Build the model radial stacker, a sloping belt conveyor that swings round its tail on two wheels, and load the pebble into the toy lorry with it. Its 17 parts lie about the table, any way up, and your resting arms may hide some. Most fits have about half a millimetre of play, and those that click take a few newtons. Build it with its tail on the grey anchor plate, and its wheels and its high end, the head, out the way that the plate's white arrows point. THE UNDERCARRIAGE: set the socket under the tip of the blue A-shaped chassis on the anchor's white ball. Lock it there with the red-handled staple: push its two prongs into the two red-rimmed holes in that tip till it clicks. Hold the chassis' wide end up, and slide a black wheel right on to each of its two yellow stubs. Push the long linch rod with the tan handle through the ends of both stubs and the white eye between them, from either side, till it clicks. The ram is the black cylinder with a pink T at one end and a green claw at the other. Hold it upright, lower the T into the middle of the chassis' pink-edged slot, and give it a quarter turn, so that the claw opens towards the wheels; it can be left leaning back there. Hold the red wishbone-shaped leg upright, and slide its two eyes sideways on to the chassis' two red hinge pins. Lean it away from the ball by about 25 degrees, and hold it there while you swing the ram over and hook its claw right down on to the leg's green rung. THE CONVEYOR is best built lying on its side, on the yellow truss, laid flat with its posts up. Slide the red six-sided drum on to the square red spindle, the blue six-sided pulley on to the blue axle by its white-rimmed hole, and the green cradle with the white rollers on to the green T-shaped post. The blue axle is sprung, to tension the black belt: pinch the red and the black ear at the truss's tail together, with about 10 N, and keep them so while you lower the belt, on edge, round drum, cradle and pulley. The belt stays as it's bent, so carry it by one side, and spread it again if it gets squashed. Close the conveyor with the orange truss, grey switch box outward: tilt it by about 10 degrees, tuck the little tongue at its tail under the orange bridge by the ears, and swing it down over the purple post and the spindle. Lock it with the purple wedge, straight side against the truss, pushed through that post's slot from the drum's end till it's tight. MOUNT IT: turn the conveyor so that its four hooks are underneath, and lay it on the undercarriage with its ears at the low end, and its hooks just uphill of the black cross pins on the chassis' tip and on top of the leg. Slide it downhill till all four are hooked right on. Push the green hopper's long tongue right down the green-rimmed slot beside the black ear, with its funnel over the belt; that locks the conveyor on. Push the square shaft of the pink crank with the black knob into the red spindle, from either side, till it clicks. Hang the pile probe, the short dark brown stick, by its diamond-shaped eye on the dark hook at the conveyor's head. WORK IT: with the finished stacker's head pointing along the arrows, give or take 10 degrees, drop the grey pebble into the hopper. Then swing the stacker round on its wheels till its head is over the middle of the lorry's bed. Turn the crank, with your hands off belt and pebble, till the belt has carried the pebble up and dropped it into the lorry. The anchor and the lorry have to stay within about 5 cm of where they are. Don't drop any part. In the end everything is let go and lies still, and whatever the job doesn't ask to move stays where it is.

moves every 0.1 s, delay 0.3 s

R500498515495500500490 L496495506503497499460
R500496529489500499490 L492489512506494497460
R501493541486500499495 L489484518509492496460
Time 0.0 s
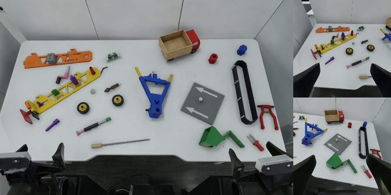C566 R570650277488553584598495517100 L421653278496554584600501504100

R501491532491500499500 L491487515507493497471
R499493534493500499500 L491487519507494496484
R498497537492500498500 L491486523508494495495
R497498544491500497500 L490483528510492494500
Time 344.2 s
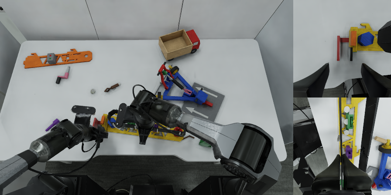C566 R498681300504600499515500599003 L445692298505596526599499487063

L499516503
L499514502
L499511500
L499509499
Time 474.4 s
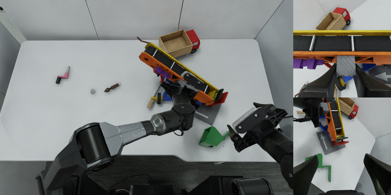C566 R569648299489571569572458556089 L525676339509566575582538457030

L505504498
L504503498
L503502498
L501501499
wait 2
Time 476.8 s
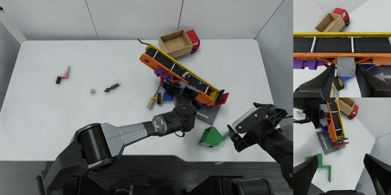C566 R569648299489571569572458556089 L527675337510565575583536457040

L478485476495501503500
L468485481493500503540
L461484487493499503540
L463489493494499503536
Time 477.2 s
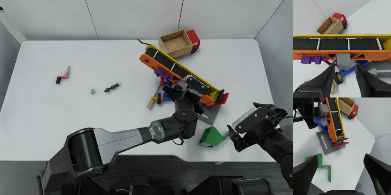C566 R569648299489571569572458556089 L527668331513565575582535455040

R497509502495499499505 L460491498494498502517
R493516505490497498505 L456492501494496502506
R491522507487497498500 L454491502494496502500
R491525507486496497500 L454490502494496501500
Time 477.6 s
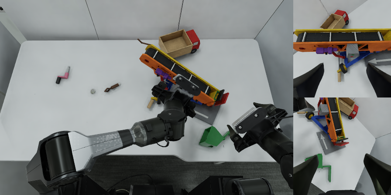C566 R569648300488572569572458556091 L517661326514569571582532452087

R491526505485496496500 L453491502494496500500
R491525504485496496500 L453493501494495500500
R492525503486496495500 L454494500494495500500
R492526502486496495500 L455495499495495499500
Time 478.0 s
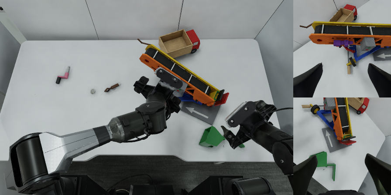C566 R566655302487581558569465564094 L504655327512573568584529454090

R492526501486496494500 L455495498495495499500
R492526500486496494500 L454496497495495498500
R492526499486495494500 L455497496496495498500
R493526498486495493500 L455498495496495498500
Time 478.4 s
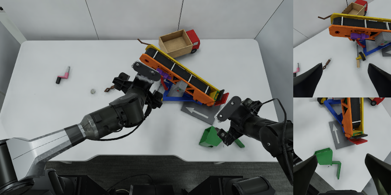C566 R563663303488589543565474572094 L489651327509575565587525459090

R493526496486495493500 L456499493496495497500
R493526495487495492500 L456499492496495497500
R494527494486495492500 L457500490497495497500
R495526493487495492500 L458501488497494496500
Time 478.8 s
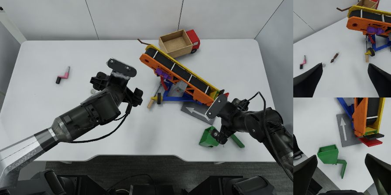C566 R560672303491596527560483579094 L474648326508577564591521464090

R495526492487495492500 L458502486497494496500
R495526491487495491500 L459502485498494496500
R496525491487495491500 L460503483498494496500
R498525490488495491500 L461504481499494495500
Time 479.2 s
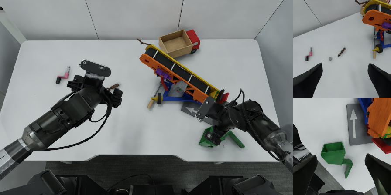C566 R557680301497599512554492584094 L459646323507578563594515470090

R498525489488495490500 L462505480499494494500
R500516492492496493500 L464507476500494494500
R501508495495498495500 L469508476501494494500
R502502497498499497500 L474508478501494495500
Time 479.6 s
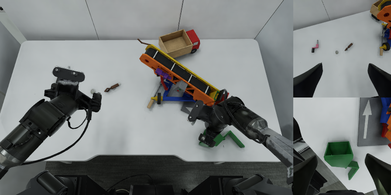C566 R555689299505600498550499587094 L445645317506577563597510479090

R502501498 L479508482500495495500
R503501498 L487507483501498495500
R503501498 L494507485502500495500
R502501498 L498507487502501495500
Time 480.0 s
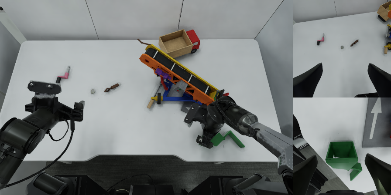C566 R554691298508599493548502587094 L434646310505575565599504487090

R501500498 L499506489501501496500
R501500499 L500506491501501496500
L500506492501501496500
L500506492501501497500
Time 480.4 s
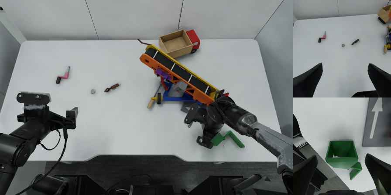C566 R555691298510599493548502588094 L431647304508573568599499489090

L500505493501501497500
L500504495
L501504498
L502504499
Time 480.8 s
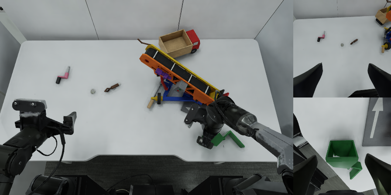C566 R555691297510599492548502588094 L430648301511571570599496489090

L502504500
L502504500
L501504500
L501504500
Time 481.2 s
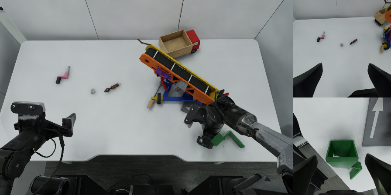C566 R555691297510599492548502588094 L430648300512570571599495488090

L501503500
hold
hold
hold
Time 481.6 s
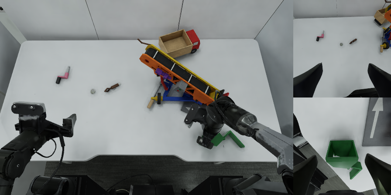C566 R555691297510599492548502588094 L430648300512570570599494488090

hold
R501510500
R502518500
R502518500
R501517501
R501516501
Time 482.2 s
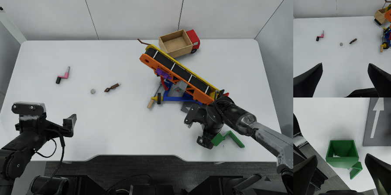C566 R555693297511599492547502588094 L430649300512570570599494488090

R502515500
R502513500
R502511500
R501511500
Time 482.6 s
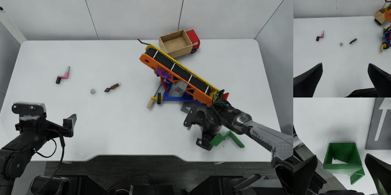C566 R556698297511599491547502588094 L430649300512570570599494488090

R502511500
R502509500
R501507500
R501507500
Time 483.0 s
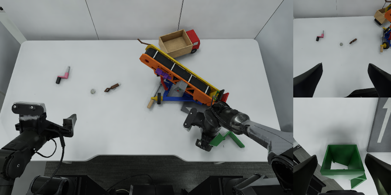C566 R556701297511599492547502588094 L430649300512570570599494488090

R501505499501500501485
R501504499501500501485
R501502499500500500492
hold
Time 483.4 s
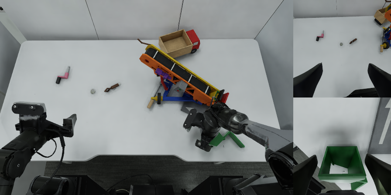C566 R556703297511599492547502588091 L430649300512570570599494488090

hold
hold
R500501501501500500460
R501501500500500500460
R501501500500500500460
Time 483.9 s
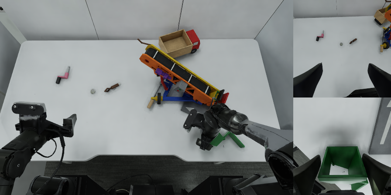C566 R556703297511599492547502588080 L430649300512570570599494488090

R500501500500500500460
R500501500500500500460
hold
hold
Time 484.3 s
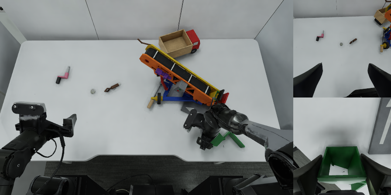C566 R556703297511599492547502588071 L430649300512570570599494488090

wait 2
R500488500
R500475500
R501467502503496502490
R501463505506492504490
R510468510508487504490
R519473514510483504490
R530482514507484501490
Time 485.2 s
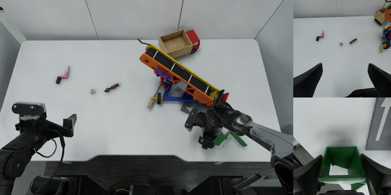C566 R557698297511599494545500589071 L430649300512570570599494488090

R537491512504485499490
R540497510502487498490
R541500507501488497490
R542503504499488497490
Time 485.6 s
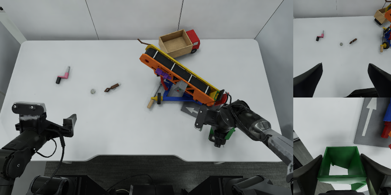C566 R564692301508600502531495595071 L430649300512570570599494488090

R541504502498489497490
R526503502498492498490
R522504499498492498490
R521504498497492499490
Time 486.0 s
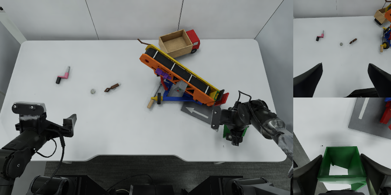C566 R578693302510599503520495598071 L430649300512570570599494488090

R522505497497491499490
R519504497497492499490
R515503498498493499490
R513502499498494499490
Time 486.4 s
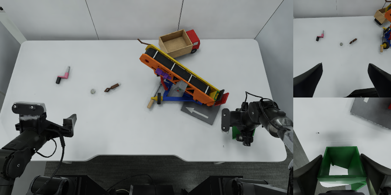C566 R586696302511599501512498599071 L430649300512570570599494488090

R508500499499496499490
R507499500499494499490
R507499501499492499490
R508500500499490499490
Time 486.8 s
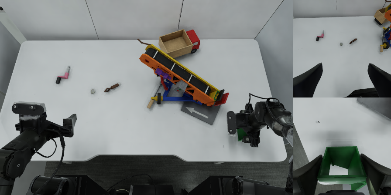C566 R591697301511599499505501600071 L430649300512570570599494488090

R509500501499489499490
R508500501499490499490
R505499501499493499490
R502498501500497500490
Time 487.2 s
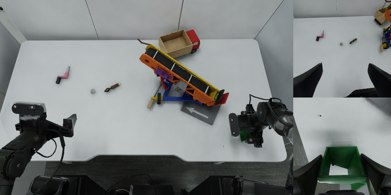C566 R594698301512599498498502600071 L430649300512570570599494488090

R501497501
R500497501
R500497501
R500497501
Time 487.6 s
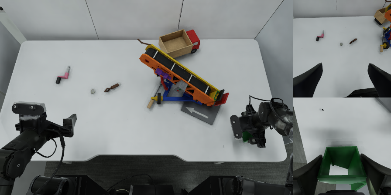C566 R595699301513599498491503600071 L430649300512570570599494488090

R500497502
R500498502
R500498502
R500498502
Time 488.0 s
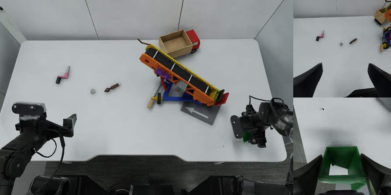C566 R595699301513599498490503599071 L430649300512570570599494488090

R500498501
hold
hold
hold
hold
